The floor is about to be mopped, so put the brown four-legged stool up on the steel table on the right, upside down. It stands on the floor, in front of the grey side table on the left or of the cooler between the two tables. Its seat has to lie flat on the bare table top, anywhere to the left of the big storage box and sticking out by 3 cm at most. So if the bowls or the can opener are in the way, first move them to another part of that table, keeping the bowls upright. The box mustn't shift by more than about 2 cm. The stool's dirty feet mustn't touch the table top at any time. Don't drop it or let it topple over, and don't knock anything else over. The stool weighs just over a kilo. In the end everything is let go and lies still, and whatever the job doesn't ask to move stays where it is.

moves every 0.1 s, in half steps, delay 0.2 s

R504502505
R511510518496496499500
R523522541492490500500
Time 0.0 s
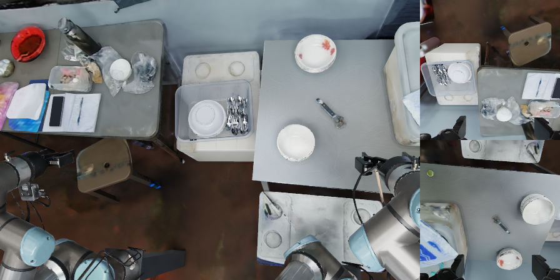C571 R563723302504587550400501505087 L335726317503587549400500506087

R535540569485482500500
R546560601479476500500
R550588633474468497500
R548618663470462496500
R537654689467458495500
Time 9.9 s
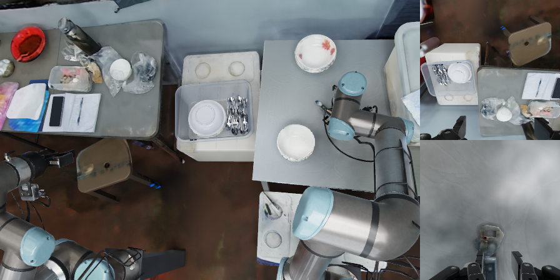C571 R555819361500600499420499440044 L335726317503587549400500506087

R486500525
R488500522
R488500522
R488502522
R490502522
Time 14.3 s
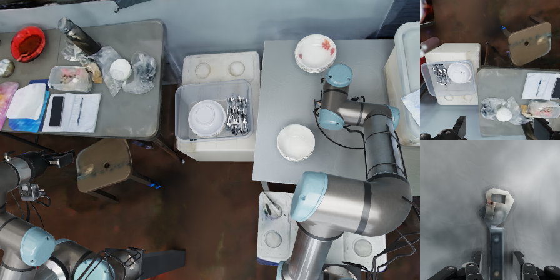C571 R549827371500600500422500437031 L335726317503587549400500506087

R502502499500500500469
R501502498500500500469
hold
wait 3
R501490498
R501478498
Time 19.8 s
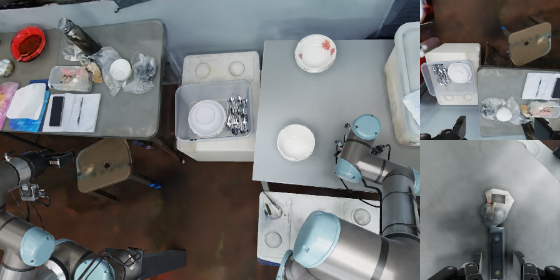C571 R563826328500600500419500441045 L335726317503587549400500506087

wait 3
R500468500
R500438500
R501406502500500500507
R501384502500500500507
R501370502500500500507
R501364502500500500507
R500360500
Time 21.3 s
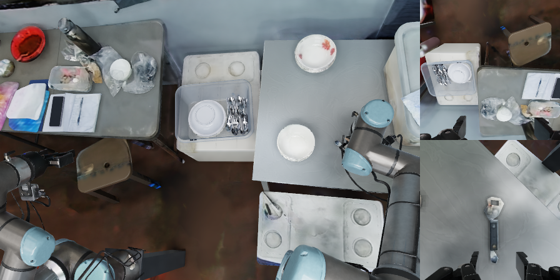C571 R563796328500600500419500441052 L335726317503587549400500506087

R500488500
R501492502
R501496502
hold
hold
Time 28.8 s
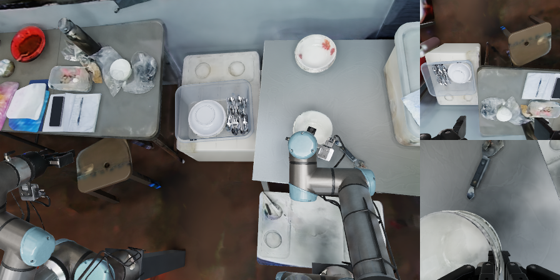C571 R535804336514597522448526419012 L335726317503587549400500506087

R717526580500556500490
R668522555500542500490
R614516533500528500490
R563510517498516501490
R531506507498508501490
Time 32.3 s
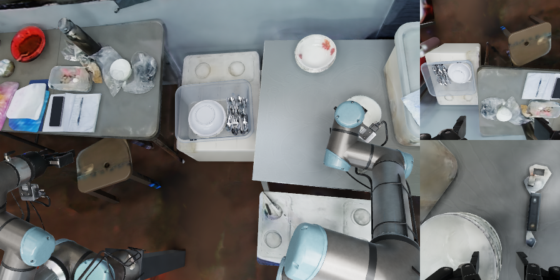C571 R563804346519597517428526435052 L335726317503587549400500506087

R512408497506512507536
R533386499512524513536
R552364501516534518536
R565348502521542523535
R571338502522546525520
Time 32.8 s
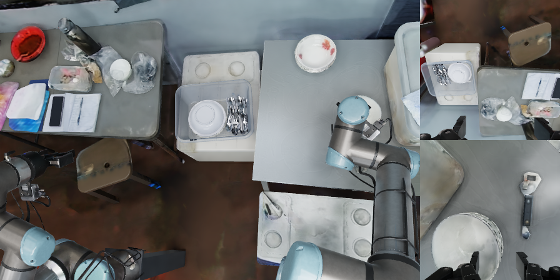C571 R565792346517597519424525440067 L335726317503587549400500506087

R573334501524548526500
R556370500518536520500
R556370500518538520500
R558368500519538522500
R565354500521542523500
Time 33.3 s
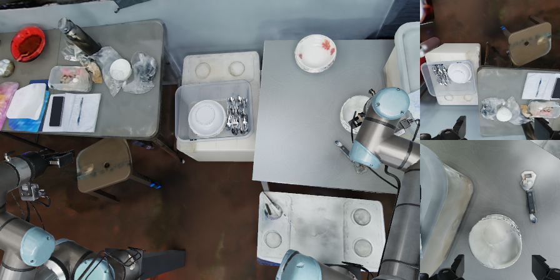C571 R575770346510596526410520461087 L335726317503587549400500506087

R571344500522544525500
R554376501518536520500
R537412499512524513500
R521448500509514508500
R510472499505508503500
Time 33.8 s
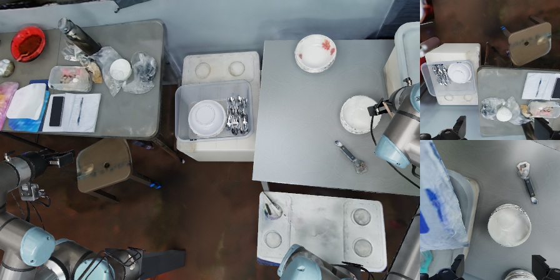C571 R584750346506594534402513482087 L335726317503587549400500506087

R504484499
R500490500
R500492500
R498496501
hold
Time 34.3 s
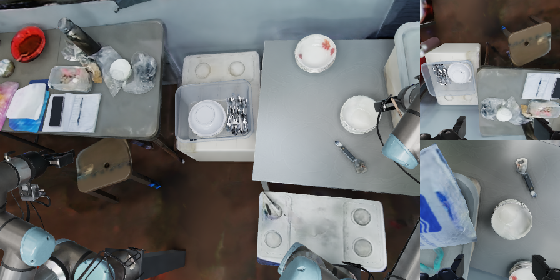C571 R586747346506593535402512486087 L335726317503587549400500506087

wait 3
L499504504
L501516516498496499500
L500538535496490495500
L495566556493484490500
L490596578492476486500
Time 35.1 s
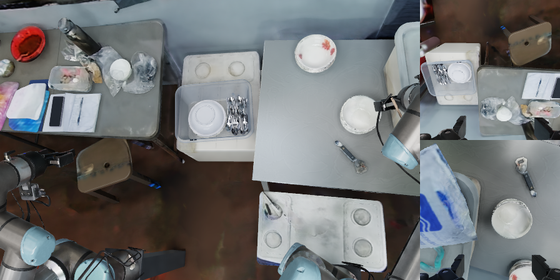C571 R585747346506593536402512486087 L335727318503587548400500506087

L479628594489470482500
L464660606487464479500
L449692609484458475500
L428720604483452472500
L439678576487462477500
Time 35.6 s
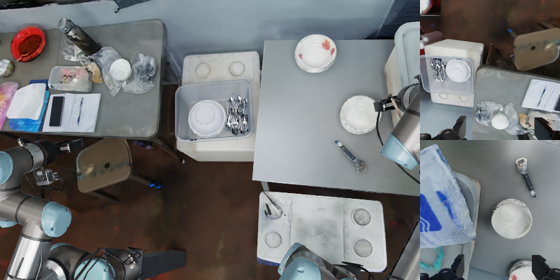C571 R585747346506593536402512486087 L332748333504590544401510489087

L423694564486458475500
L408712548488456472500
L388742531487450468500
L407696517488460474500
L399710496490456472500
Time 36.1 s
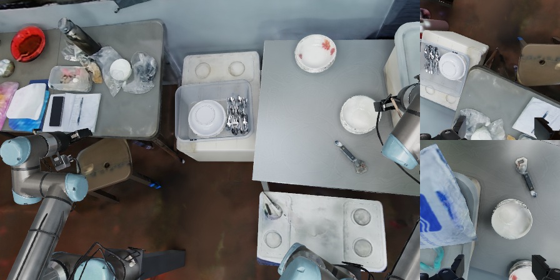C571 R585747346506593535402512486087 L319779343507592538409521465087

L394716473489452470500
L387734448488448466500
L411686451492458473500
L411686430492456471500
L418680413493454471500
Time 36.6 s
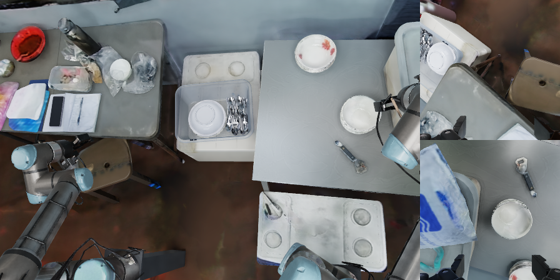C571 R585747346506593535402512486087 L305808341512593535422531445087

L421682394493452469500
L427678380493450469500
L441660376495454468500
L454638378496458472500
L468612391497464474500
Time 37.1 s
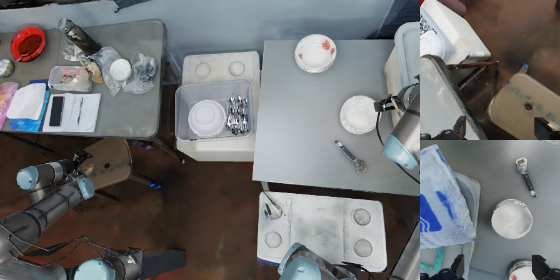C571 R586747346506593535402512486087 L293835327518592536443539428087

L479586408498470480500
L486560431498478486500
L493538456499486490500
L497522474498492494500
L498512486
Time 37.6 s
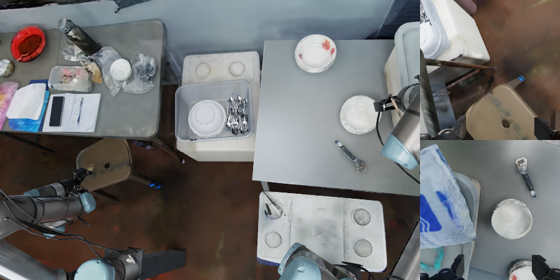C571 R586747346506593536402512486087 L289849313522590538460544420087

L500506492
L501502496
hold
hold
hold
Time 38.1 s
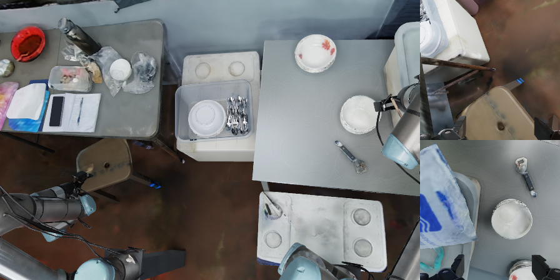C571 R586747346506593536402512486087 L289850311523590538462544418087

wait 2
L497504503
L487512514502496501500
L475524528506492505500
L459540545510488505500
L444558558513482509500
L432578568517478509500
L421598573522474510500
L417616572524470512500
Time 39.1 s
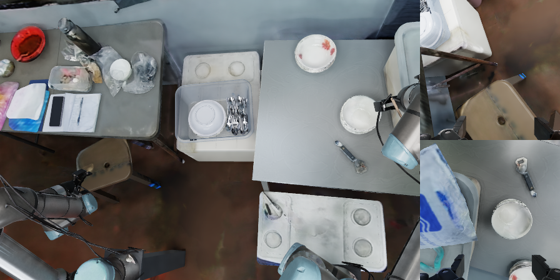C571 R586747346506593536402512486087 L283857318517588544466547418087

L415632565529466512500
L417644551531464512500
L422654533532462511500
L432660511534460511500
L444660487536460510500
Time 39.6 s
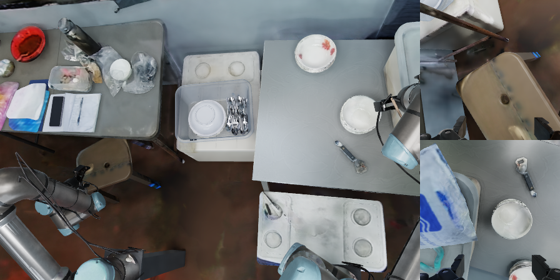C571 R586747346506593536402512486087 L271874327505583556476556420087

L460658462538462510500
L474648439538462508500
L488638418538464508500
L502622401535466506500
L513606394535470504500
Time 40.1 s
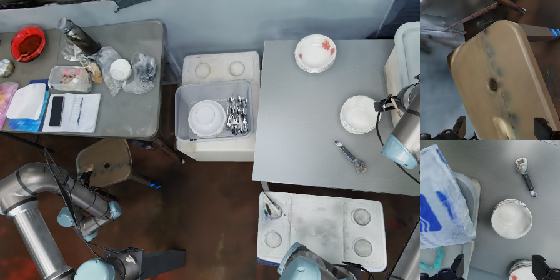C571 R586747346506593536402512486087 L264898323488570570489569429087

L520588392530474504500
L525570399528478502500
L524552412521482502500
L518536434517488501500
L512522457511492501500
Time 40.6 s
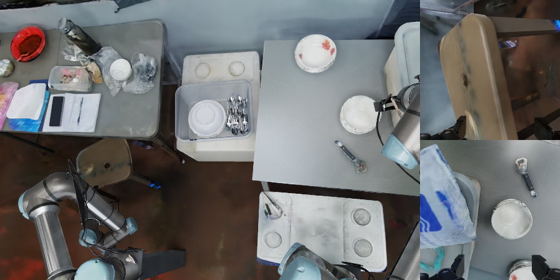C571 R586747346506593536402512486087 L267912308476558578497580440087

L507512475507496502500
L502506487
L500502494
hold
hold
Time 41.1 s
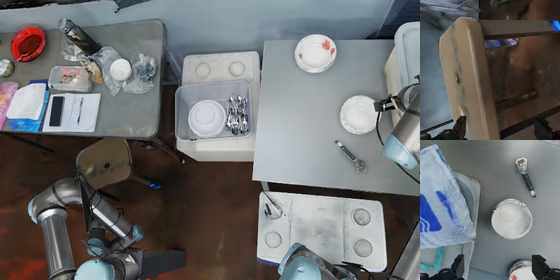C571 R586747346506593536402512486087 L268915303473554580498582443087

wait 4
L500504508502498501500
L503510530514496504500
L509518558530494510500
L522520581550490513500
L537518591568488511500
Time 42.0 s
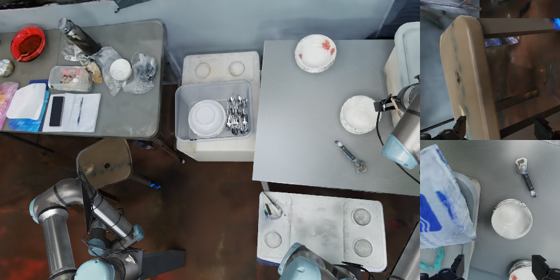C571 R586747346506593536402512486087 L268915304471551581497584446087

L556512584581488505500
L567506564587490497500
L568500539583492490500
L557498517568496489500
L539498505547498488500
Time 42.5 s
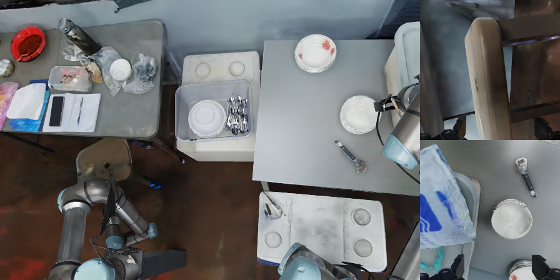C571 R586747346506593536402512486087 L275918317464513592496599484087

L525498499527500492500
L514500498515500495500
L508500500508500498500
L504500501
hold
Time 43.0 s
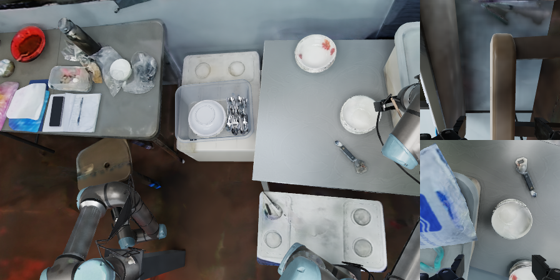C571 R586747346506593536402512486087 L279917317464500593499600499087

hold
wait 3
L492502509
L485502519
L477504528
L473502537
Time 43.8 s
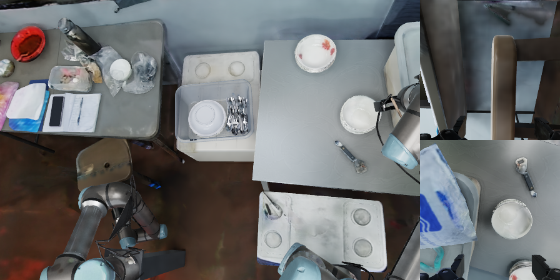C571 R586747346506593536402512486087 L279918318464500593500600500087

L470502540
L475502535
L475500536500500500482
L478500540500500500482
L479500542500500500482
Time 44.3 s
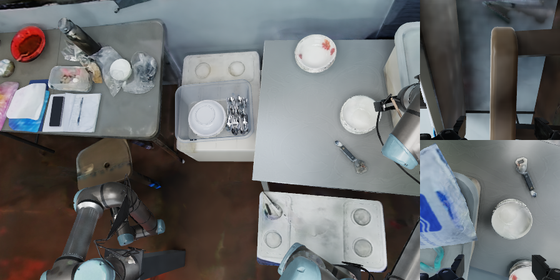C571 R586747346506593536402512486087 L275918323464500593500600500087

L480498545
L480498545
L482498545
L484498538
L486498531
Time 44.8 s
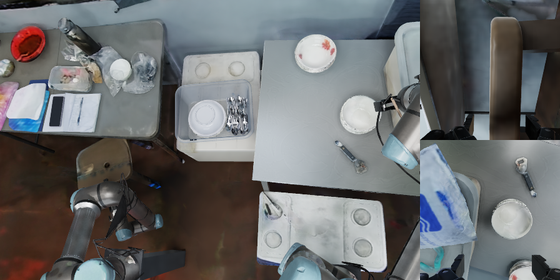C571 R586747346506593536402512486087 L273919329464500593500600500069

L488498524
L492498517500498500460
L495498512500498500460
L496498507500500500460
L497498505
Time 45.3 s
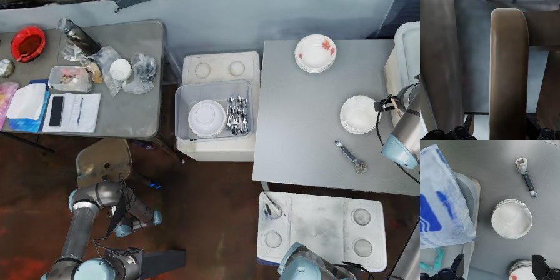C571 R586747346506593536402512486087 L271919332464500593500600500069

L499498504500500500460
L499496502500500500461
L499496502500500500464
L499496502500500500464
L500496500500500500464
